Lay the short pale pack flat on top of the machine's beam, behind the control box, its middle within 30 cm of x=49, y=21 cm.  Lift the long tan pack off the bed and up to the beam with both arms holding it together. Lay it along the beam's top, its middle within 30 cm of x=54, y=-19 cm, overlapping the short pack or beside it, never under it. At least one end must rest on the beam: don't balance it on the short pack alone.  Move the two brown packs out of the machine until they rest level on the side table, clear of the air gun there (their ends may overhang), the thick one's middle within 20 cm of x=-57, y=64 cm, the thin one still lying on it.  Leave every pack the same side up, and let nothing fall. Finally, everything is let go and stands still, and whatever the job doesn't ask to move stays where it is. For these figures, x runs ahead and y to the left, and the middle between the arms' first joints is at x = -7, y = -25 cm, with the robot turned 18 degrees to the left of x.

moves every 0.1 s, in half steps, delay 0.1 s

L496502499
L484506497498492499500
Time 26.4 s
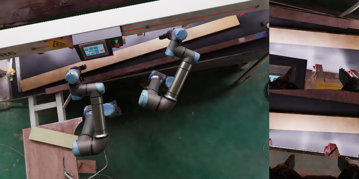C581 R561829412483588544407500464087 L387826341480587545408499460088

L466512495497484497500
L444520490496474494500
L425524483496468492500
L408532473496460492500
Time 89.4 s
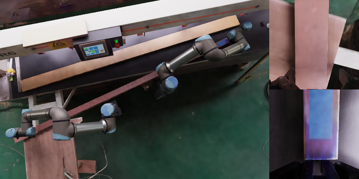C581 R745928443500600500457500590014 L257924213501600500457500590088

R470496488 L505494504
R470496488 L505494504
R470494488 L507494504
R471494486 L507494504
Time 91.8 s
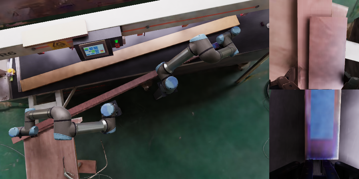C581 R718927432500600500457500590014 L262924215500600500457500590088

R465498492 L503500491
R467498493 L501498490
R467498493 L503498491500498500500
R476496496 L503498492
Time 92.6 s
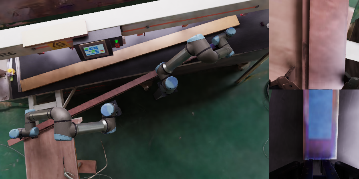C581 R707927429500600500456500590014 L263924212500600501456500590088

R466498495 L508498484
R465498492 L505496485497498501500
R464498494500498500500 L506498483
R464498494 L506498483
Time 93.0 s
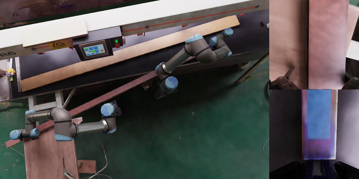C581 R702927428500600500456500590014 L265925210500600500456500590088

R474498495 L504498487
R475498494 L503498491
R474498495 L503496491
R464498494 L504496489500498500500
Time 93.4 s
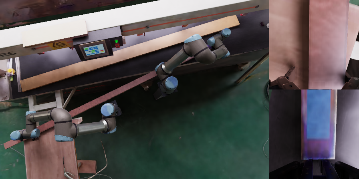C581 R697927427500600500455500589014 L265925208500600500455500589088

R466498495500498500500 L504496487
R465498492 L504498489
R465498492 L502498488
R464498494 L502498488
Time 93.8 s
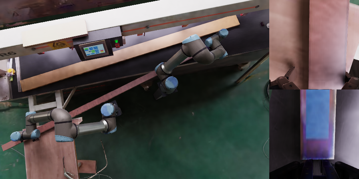C581 R691927426500600500455500589014 L266925206500600500455500589088

R464498494 L503498486
R476498496 L503498491
R475498494500498500500 L503498492500498500500
R474498495 L503498492
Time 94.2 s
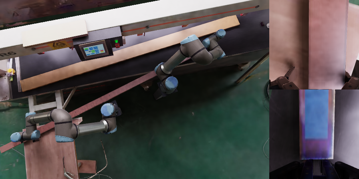C581 R686927425500600500454500589014 L266925205500600500455500589088

R465498492 L503498491
R464498494 L504498489
R465498492 L504498489
R465500492500498500500 L504498489500498500500
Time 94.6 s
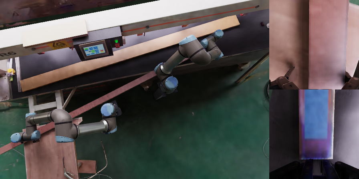C581 R680927424500600500454500589014 L267925203500600500454500589088

R467500493 L503498491
R465500492 L503498491
R474498495 L501498492
R474498495 L501498492
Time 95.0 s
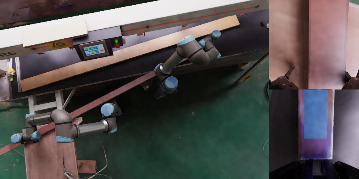C581 R675927423500600500453500588014 L267925202500600500453500588088

R472498495 L501498490
R465498492498498499500 L504500489500498500500
R465498492 L504500489
R465498492 L504500489
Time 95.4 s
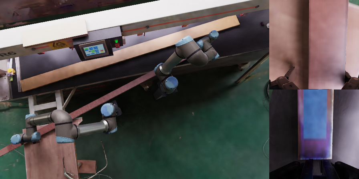C581 R670927422500600500453500588014 L267924201500600500453500588088

R465500492 L503500491
R465500492500498500500 L504500489500498500500
R467500493 L503500491
R475498494 L503500491
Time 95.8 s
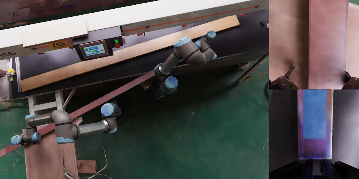C581 R664927421500600500452500588014 L268924199500600500452500588088

R475498494 L503500492
R473498493 L503500491
R465500492 L503500491
R467500493500498500500 L503500491500498500500
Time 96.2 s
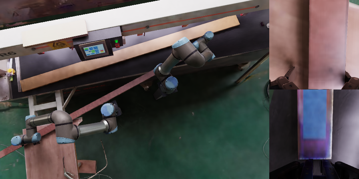C581 R659927420500600500452500587014 L268924198500600500452500588088

R465500492 L502500488
R465498490 L502500488
R465498490 L504500489
R465498490500498500500 L503502491501498498500
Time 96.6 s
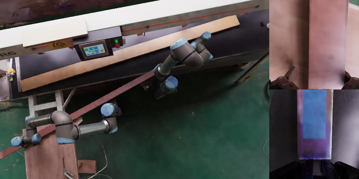C581 R654927418500600500451501587014 L268924197500600500451500587088

R475500494 L503502492
R475500494 L503502492
R473500493 L504502493
R463500492 L503502491
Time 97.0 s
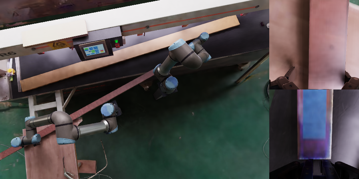C581 R649927417501600500450500587014 L269924195500600500450500587088

R465498492 L503502491500498500500
R465498492500498500500 L503502491
R465498490 L503502491
R465500490 L503502491
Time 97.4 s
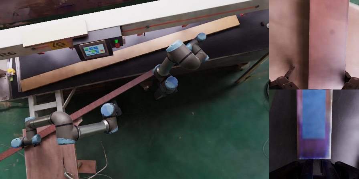C581 R643927416500600500450500586014 L269924194500600501450500586088

R465500490 L503502491
R475500494 L503502492
R475500494500498500500 L503502492498498499500
R473500493 L503502492
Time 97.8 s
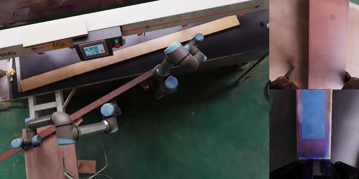C581 R638927415501600500449500586014 L269924193500600500449500586088

R465500490 L503502491
R465498490 L505502491
R465498490 L505502491
R466500488499498502500 L505502491500498500500
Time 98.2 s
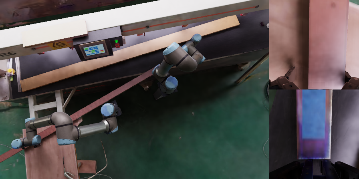C581 R633927413501600500449500586014 L270924192500600500449500586088

R466500488 L503500491
R465500490 L503500491
R473500493 L503500492
R475500494 L503500492
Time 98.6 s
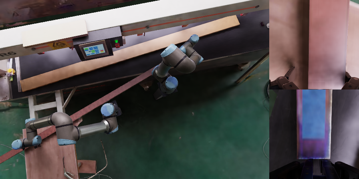C581 R627927412500600499448500585014 L270924191500600500448500585088

R473500491500498500500 L503500492
R463500490 L503500491500498500500
R465500490 L503500491
R465500490 L502500488
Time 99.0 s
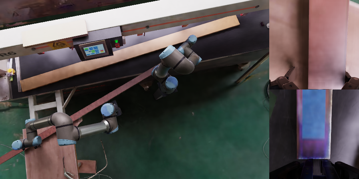C581 R622927411500600500447500585014 L271924190500600500448500585088

R466500488 L501500490
R466500488500498500500 L503502491500498500500
R466500488 L505502491
R475500494 L503502492
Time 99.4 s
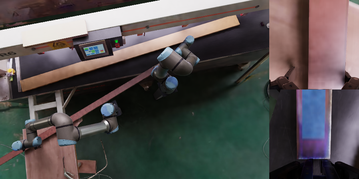C581 R617927409500600500447500585014 L271924188500600500447500585088

R475500492 L503502492
R473500491 L503502492
R466500488 L503502491
R465500490500498500500 L504502489501498498500
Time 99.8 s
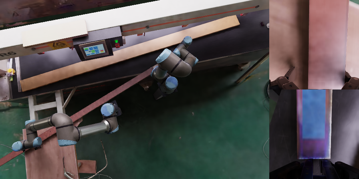C581 R612927408500600500447500585014 L271924187500600500447500585088

R466500488 L504502489
R464500488 L504502489
R464500488 L503502491
R466502488500498500500 L503502491500498500500
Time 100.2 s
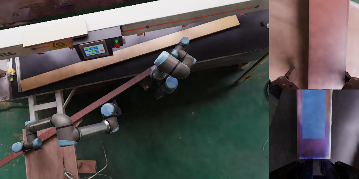C581 R606927406500600500446500584014 L272924186500600500446500584088

R475502492 L503502492
R475500492 L503502492
R472498490 L503502492
R467498487 L503502491
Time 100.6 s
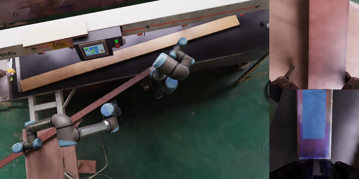C581 R602927405500600500445500584014 L272924185500600500445500584088

R467500487500498500500 L504502489500498500500
R466498488 L504502489
R464500488 L504502489
R466498488 L503502491
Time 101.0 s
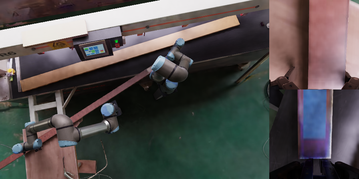C581 R596926403501600500445500583014 L272924183500600500445500583088

R467500487499498502500 L503502491
R476498490 L503502492498498499500
R473500491 L504502493
R472498490 L503502491
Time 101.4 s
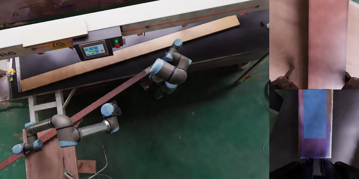C581 R591926401500600500444500583014 L273924182500600500444500583088

R465500486 L505502491
R467498487500498500500 L504500489500498500500
R467500487 L503502491
R467498487 L504502489
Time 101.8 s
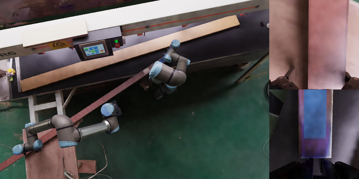C581 R586926400500600500444500583014 L273924181500600500444500583088

R467498487 L504502489
R467498487 L504502489500498500500
R474500489500498500500 L503502492
R474500489 L503502492
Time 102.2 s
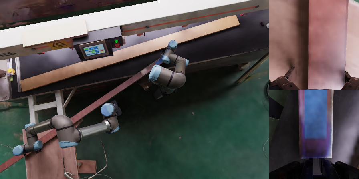C581 R580925398500600500443500582014 L274924179500600500443500582088

R474498489 L503502491
R467498487 L504502489
R467500485500498500500 L504502489501498498500
R465500486 L503502491
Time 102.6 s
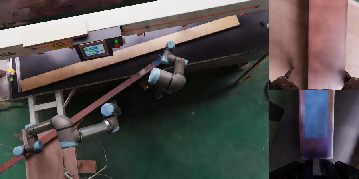C581 R575925396500600500443500582014 L274924178500600500442500582088

R467498487 L503502491
R467498487 L503502491
R467500485499498502500 L504502489500498500500
R477500488 L503502491
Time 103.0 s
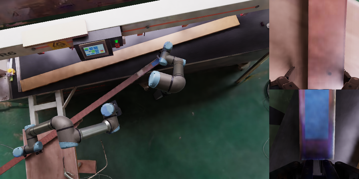C581 R570924394501600500442500581014 L274924177500600500442500581088

R475500487 L503502491
R474500489 L503502491
R467500485500498500500 L504502489
R467500485 L504502489500498500500
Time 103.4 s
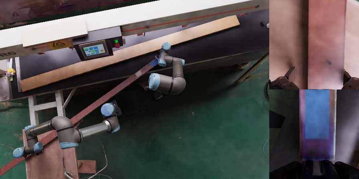C581 R565924393500600500441500581014 L275924175500600500441500581088

R467500485 L504502489
R467500485 L504502489
R467500485498498499500 L504502489
R467500485 L504502489500498500500
